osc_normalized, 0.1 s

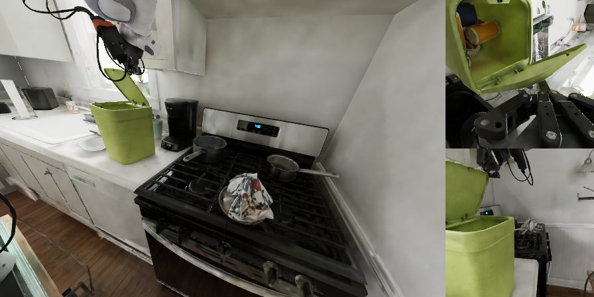R 554 107 436, 18 71 -68, 7 68 73, 1. Camera 139 -589 438, 82 37 -44, 46 -88 10

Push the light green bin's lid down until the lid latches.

[-0.067, 0.040, -0.062, 0.000, 0.000, 0.000, 1.00]
